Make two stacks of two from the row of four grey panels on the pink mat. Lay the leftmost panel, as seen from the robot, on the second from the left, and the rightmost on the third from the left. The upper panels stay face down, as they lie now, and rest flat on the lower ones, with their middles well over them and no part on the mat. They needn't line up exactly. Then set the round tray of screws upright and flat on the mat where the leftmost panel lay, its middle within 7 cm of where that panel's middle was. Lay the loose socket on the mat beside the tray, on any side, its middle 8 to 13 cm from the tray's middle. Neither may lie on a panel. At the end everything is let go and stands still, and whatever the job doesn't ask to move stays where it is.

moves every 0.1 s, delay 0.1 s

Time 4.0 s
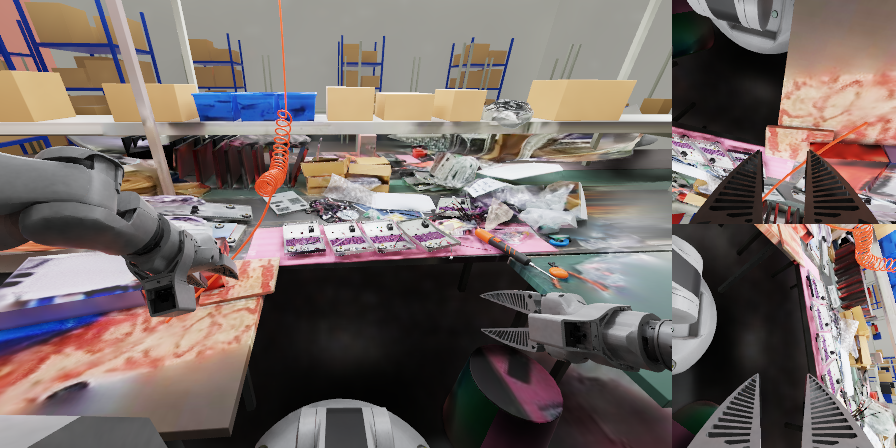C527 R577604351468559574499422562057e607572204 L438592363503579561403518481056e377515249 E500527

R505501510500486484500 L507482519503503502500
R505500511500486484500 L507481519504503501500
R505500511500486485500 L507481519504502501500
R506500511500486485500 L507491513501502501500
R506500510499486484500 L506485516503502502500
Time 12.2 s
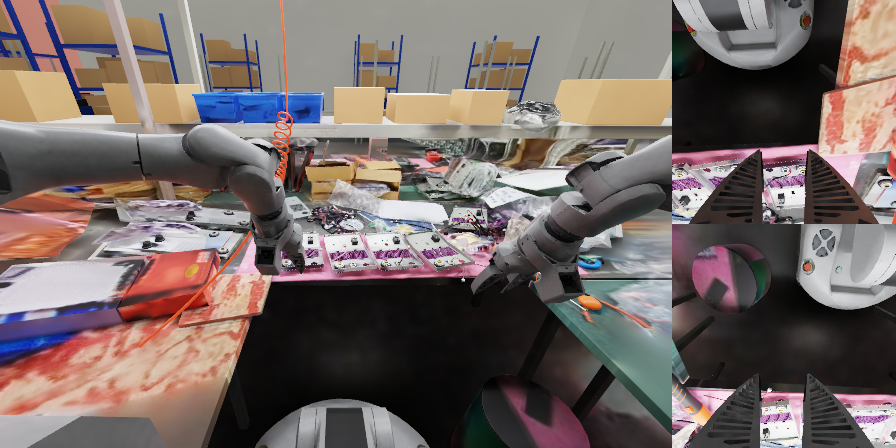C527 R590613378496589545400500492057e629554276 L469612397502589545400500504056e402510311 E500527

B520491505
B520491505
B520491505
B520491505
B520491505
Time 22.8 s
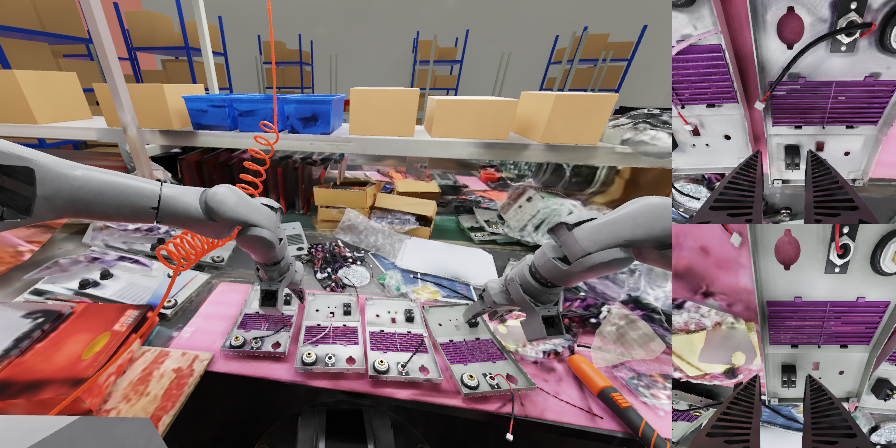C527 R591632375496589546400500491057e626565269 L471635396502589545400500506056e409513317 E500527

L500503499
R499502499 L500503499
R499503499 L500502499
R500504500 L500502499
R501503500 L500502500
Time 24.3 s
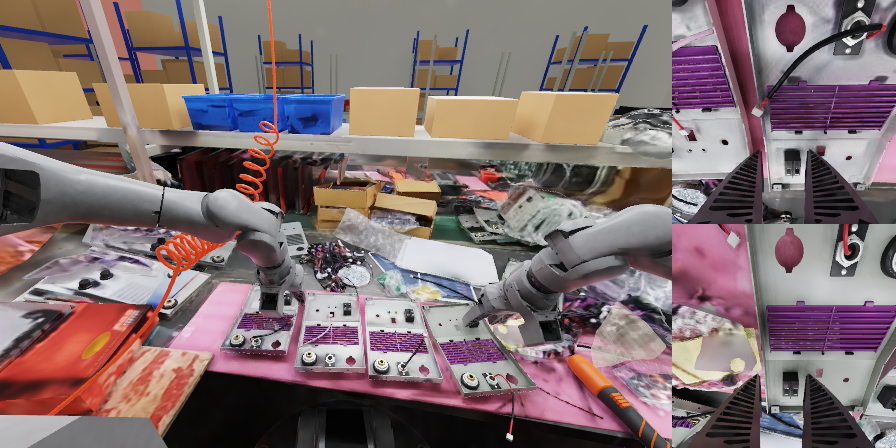C527 R591635375497589545400501492057e626567268 L471636396502589545400500506056e409514317 E500527

hold
L500499499
L500498498
L500497498
L500497499
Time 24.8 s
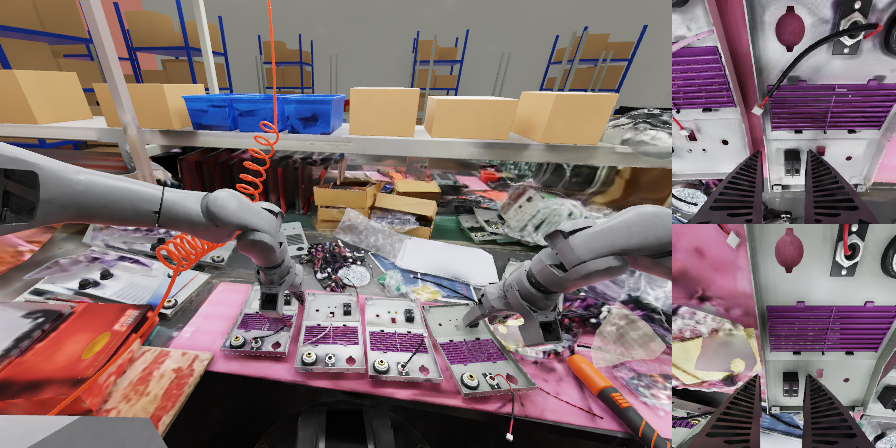C527 R591635375497589546400501492057e626567268 L471636395502589545400500506056e409514317 E500527

L500498500
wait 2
R500502501
R500504501500499500500
R501505501
R501505499
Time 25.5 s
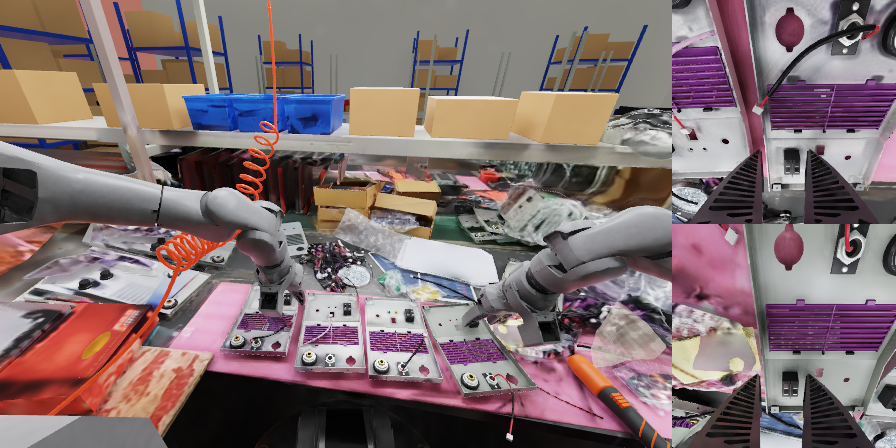C527 R591636375497589546400501492057e625567268 L471636395502589545400500506056e409514317 E500527

R500506498
R500506499
R500500500
R500500500
R501500500
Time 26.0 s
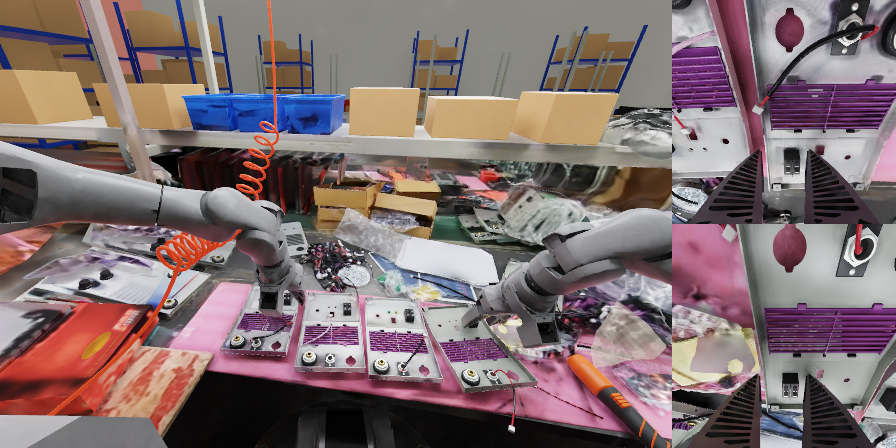C527 R591637375497589546400501492057e625568268 L471636395502589545400500506056e409514317 E500527

R501500499
R501499499
R501498499
hold
hold
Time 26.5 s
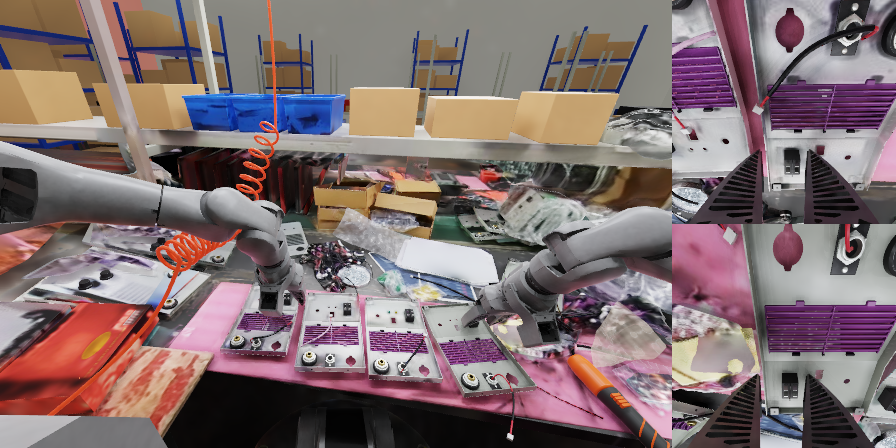C527 R591636375497589545400500492057e625567268 L471636395502589545400500506056e409514317 E500527

hold
R501499501501500500471 L500500500500500500471
R501499500501500500471 L500500500500500500471
R500501499500500500484 L501500500500500500484
R500501500500500500484 L501500500500500500484
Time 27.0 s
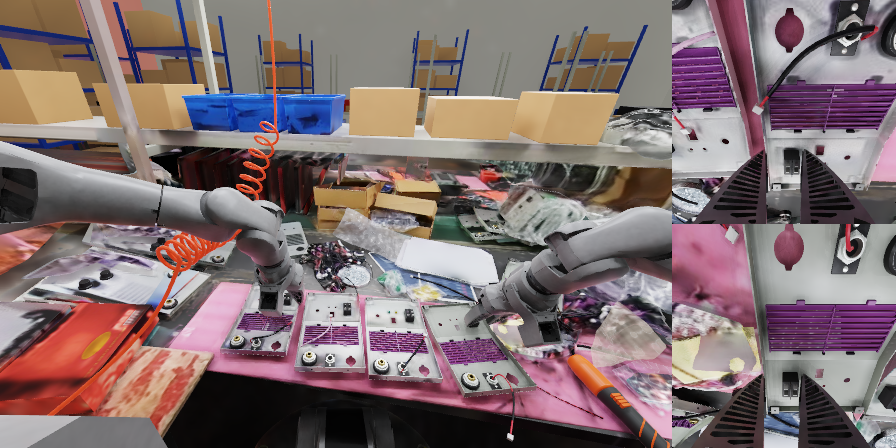C527 R591636375497589546400501492045e626566269 L471636395502589545400499506045e409513317 E500527

R500501500500500500484 L501500500500500500484
R498478500 L502478499
R497456500499501500490 L504456499
R483450507499505499490 L518450500499499500490
R470455512498508499490 L532458496497498500490
R459451519500509500490e499466543 L541464494497498500490
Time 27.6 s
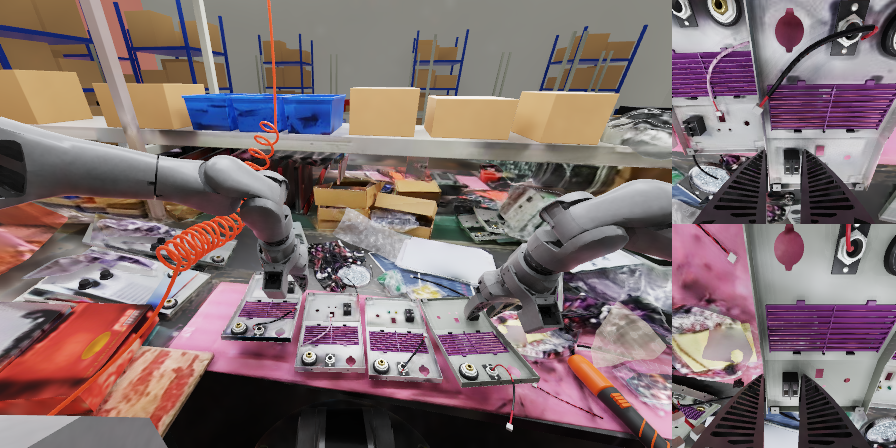C527 R584624372500592539400501498045e627559276 L479620392502591541400500504045e411506316 E500527

R456450521501509500490e506435544 L542466495497497501490
R477455520503508500490e507445529 L525479499e526478507
R491461519504506500490e505462517 L508492504e512485501
R499468518505504500490e502480508 L500495506
R501484510503501500490 L500497505
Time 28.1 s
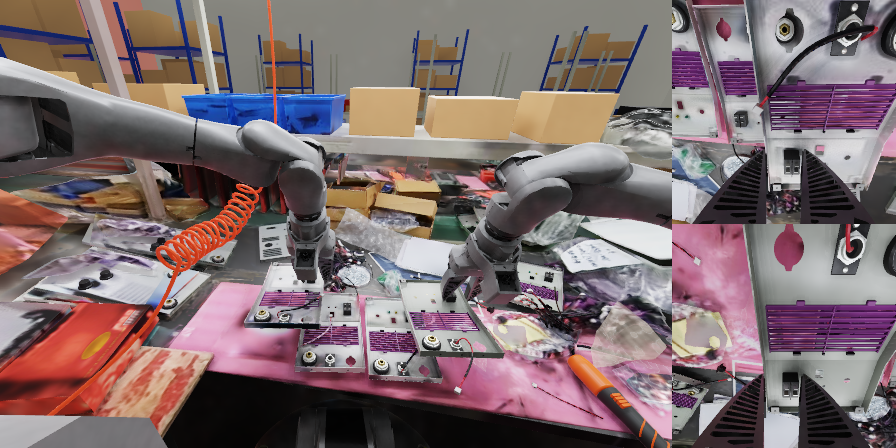C527 R573613377503592539400501505045e627547287 L489612390500593538400499502045e420499320 E500527

R500494504 L500498503
R500498501 L500498503
L500499503
L500499502
hold
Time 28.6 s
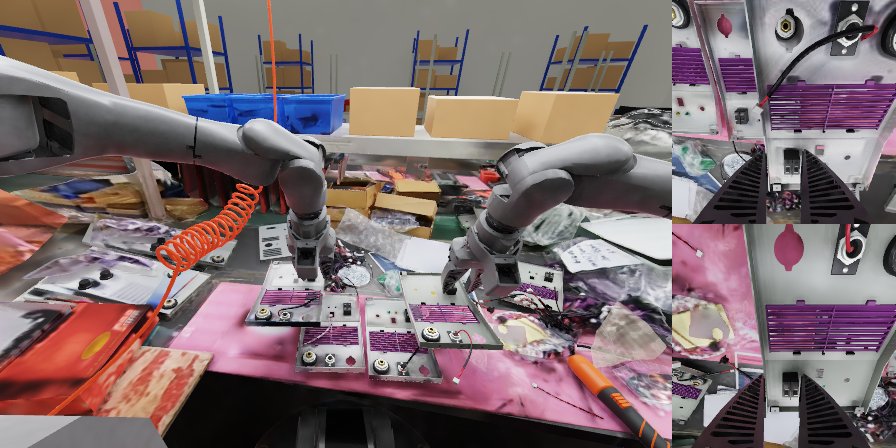C527 R573612377503592539400501505045e627545288 L489611391500592538400500502045e422498321 E500527

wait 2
L506505499e504500502
L522518495499500499490e520501509
L538534490498500499490e539502516
L547542488e554503517
L546542490e558505514
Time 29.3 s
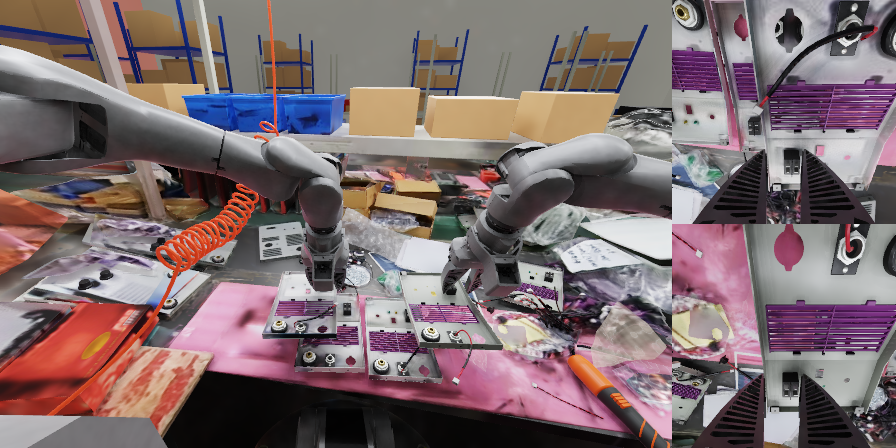C527 R573612377503592539400501505045e627545288 L501623388501593537400501501045e432499324 E500527

L537534493502501501490e551505509
L524521496e535504504
L511510497e515502501
L502503499
L499502499
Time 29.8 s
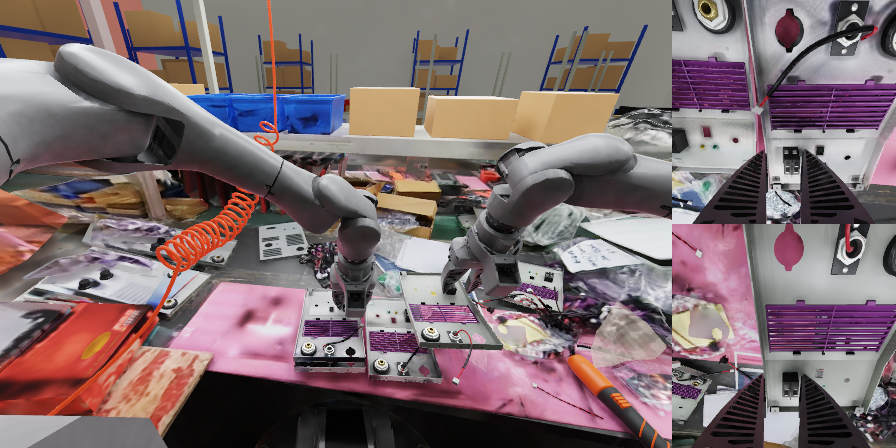C527 R573612377503592539400501505045e627545288 L512632386501592539400500502045e449500327 E500527

L499502498
L499502498
L499503498
L499502498
L499502499
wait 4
R497502501e499500501
R490507502500501501490e498501504
R482515502499501502490e495501508
R475519504499500502490e493501512
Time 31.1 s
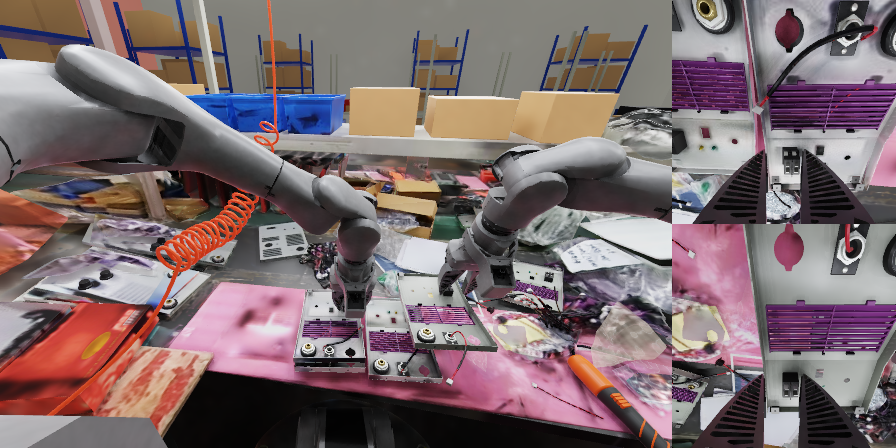C527 R569615377502592538400499506045e626545290 L512632386501592538400500502045e449501327 E500527

R472521506499500502490e491499516
R471522507e490496517
R474521509e490494518
R477517510502499499490e490492517
R483515509503499498490e491491516
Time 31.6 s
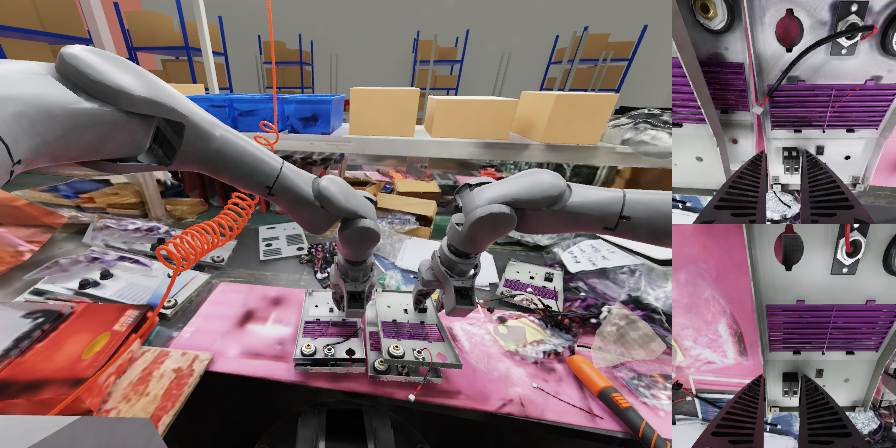C527 R556629378500593536400498506045e622544296 L512632386501592538400500502045e449501327 E500527

R489512509503499498490e493491513
R493508508503500498490e494492510
R497504507e496494507
R498500504e498497504
R500500502
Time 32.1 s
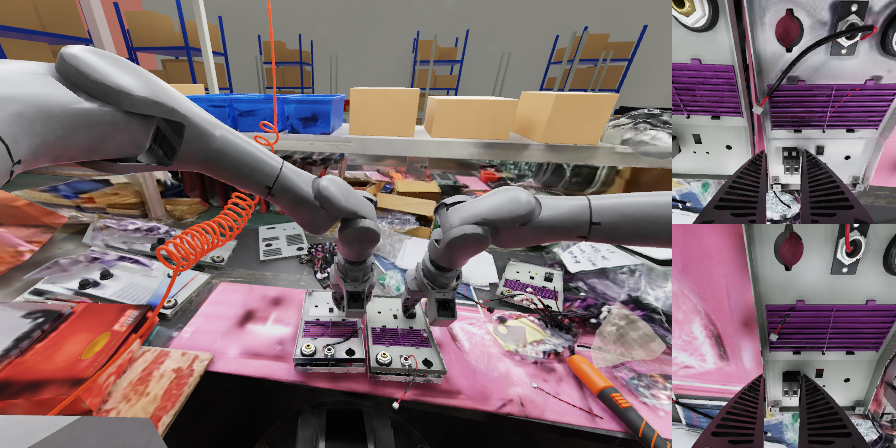C527 R553633380502592539400500506045e620541301 L512632386501592538400500501045e449501327 E500527

R501501501
R501501501
R502501501
R502501500
hold
hold
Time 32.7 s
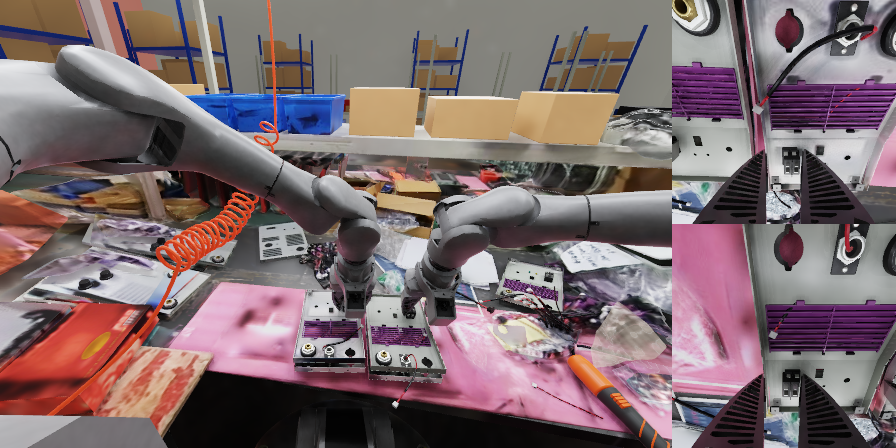C527 R553633381502592539400500506045e620541301 L512632386501592538400500502045e449501327 E500527

hold
R500501500500500500514 L500500500500500500514
R500501500500499500510 L500500500500500500510
R500501500500500500508 L500499500500500500508
hold
hold
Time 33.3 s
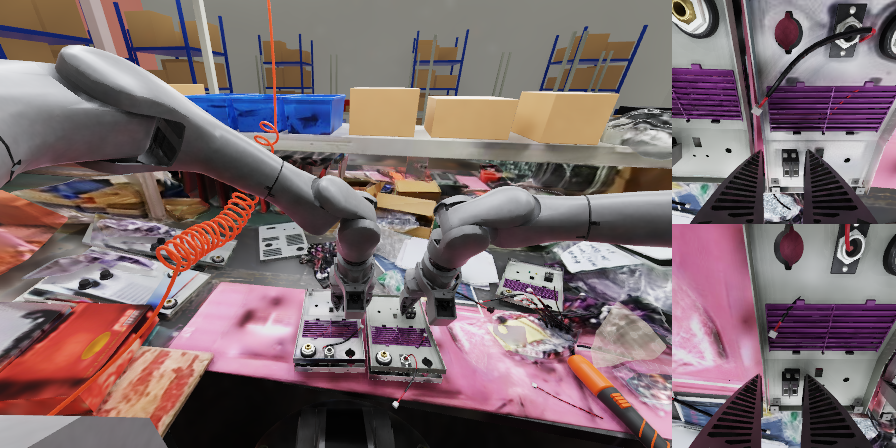C527 R553633381502592540400500506053e620540301 L512633386501592538400500502053e448500327 E500527

hold
R501484498 L501483501
R502467498 L501468502
R510460497 L505465512502504500500
R519464493e514477485 L508469520504507500500
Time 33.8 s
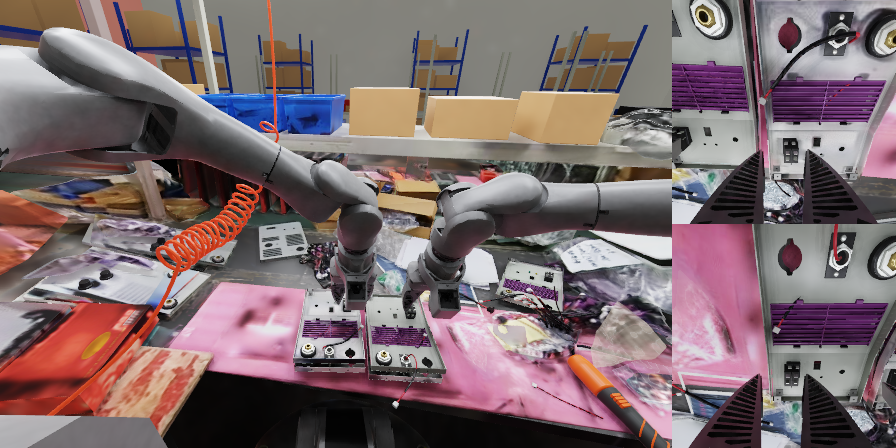C527 R555624379503592539400500506053e622537299 L512624387501592538400500503053e447496326 E500527

R526467490e517478479 L511472527505508499500
R526464492 L513474530505508499500
R516479495 L508484519503505499500
R506492499 L503494507
R500497501 L501498502
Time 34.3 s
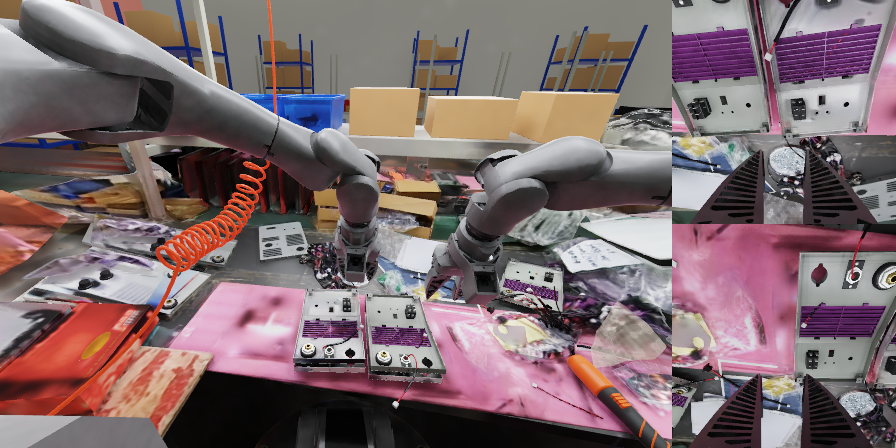C527 R564614375503592539400500506053e628531291 L517615396507590543401501513053e448492324 E500527

R499498501 L501498502
L501499502
L501499502
hold
hold
